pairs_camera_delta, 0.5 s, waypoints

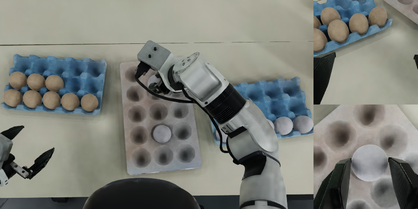R 1 -54 717, -43 4 90, 56 -77 30, 38. L -255 76 638, 49 -52 70, 83 52 -20, 81. Camera 725, 0 -35 -94

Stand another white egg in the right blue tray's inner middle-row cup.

R: position x=+80 y=+18 z=-55 rotation rx=+6.7 ry=-8.0 rz=+0.2 grip=-12 | L: position x=+0 y=+0 z=+0 grip=+1
